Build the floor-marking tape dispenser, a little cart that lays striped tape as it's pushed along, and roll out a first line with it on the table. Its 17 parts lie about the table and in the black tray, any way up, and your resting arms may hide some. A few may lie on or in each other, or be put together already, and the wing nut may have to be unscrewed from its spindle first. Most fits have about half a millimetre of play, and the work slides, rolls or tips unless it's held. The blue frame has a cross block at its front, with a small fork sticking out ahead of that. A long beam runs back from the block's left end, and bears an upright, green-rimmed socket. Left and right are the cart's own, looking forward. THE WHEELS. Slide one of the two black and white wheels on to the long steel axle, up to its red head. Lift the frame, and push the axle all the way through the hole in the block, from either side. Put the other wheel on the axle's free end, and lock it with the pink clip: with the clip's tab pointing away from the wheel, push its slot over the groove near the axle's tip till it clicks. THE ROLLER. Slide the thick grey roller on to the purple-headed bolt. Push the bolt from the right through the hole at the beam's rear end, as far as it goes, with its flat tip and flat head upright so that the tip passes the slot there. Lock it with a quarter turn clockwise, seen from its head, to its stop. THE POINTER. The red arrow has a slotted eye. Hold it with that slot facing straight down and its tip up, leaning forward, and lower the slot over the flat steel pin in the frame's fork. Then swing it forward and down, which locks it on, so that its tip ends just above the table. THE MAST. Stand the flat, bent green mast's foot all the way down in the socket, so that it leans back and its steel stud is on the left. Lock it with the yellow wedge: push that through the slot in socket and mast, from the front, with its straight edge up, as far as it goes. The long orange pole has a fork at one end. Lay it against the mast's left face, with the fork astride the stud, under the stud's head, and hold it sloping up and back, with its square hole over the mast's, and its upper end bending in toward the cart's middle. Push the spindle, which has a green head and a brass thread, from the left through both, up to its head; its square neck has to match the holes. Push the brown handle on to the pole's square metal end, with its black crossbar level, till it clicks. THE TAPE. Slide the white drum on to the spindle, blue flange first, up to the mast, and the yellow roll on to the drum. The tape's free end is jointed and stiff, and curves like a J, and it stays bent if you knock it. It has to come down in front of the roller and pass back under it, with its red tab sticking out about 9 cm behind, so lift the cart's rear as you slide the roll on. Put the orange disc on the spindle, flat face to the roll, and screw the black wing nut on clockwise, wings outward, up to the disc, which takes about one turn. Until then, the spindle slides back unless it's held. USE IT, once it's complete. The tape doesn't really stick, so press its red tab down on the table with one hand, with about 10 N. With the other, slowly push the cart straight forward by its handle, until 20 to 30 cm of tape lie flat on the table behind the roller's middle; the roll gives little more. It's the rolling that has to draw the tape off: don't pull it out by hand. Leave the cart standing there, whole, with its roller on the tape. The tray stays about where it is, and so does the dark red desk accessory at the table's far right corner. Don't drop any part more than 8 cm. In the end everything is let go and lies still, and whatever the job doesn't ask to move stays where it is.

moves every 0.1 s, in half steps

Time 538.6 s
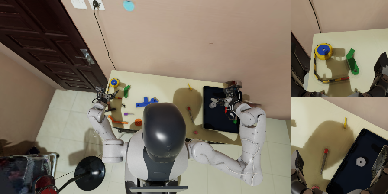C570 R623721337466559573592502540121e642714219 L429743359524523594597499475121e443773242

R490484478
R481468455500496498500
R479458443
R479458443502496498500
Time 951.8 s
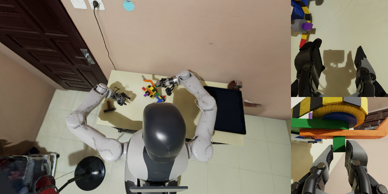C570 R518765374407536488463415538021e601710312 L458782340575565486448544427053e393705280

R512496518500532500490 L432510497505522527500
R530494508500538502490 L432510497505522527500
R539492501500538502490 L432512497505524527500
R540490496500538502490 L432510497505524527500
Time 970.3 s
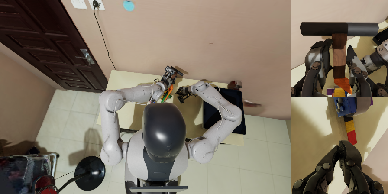C570 R565791367436576513447444563000e628701294 L555729378565532569574496433023e454666305

R505510495 L541486468502538498490
R505510495 L536482467504536497490e483510505
R505508495 L535496483500528502490e498516509
R504506497 L540508498495520507490
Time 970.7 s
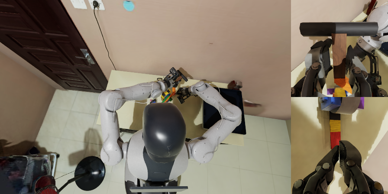C570 R566791366436576513447445564000e628701294 L564731371579535551555495417023e453668305

R502504498 L528502507499510504490
L519504517499502504490
L519508523497498507490
L522510520498498509490
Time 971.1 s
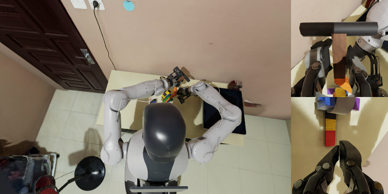C570 R566792366436576513447445564000e628701294 L568735373578541547554495416023e458670306

L519504517499500506490
L513498514
L502498510498498502490
L497502507
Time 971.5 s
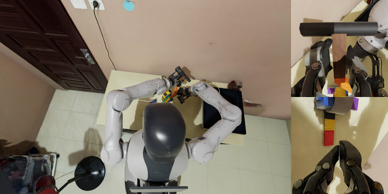C570 R566792366436576513447445564000e628701294 L570737373576545546554496416023e462671307

L497500505498500502490e496506503
L497500505499500504490
L495502505
L497502507498498502490
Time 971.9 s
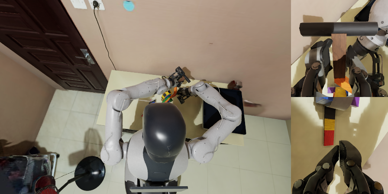C570 R566792366436576513447445564000e628701294 L570738373575548545553496415023e461671307

L497504505
L497500505
L499498504
L499498504
L499498504
L499498504
L499498504
L499498504
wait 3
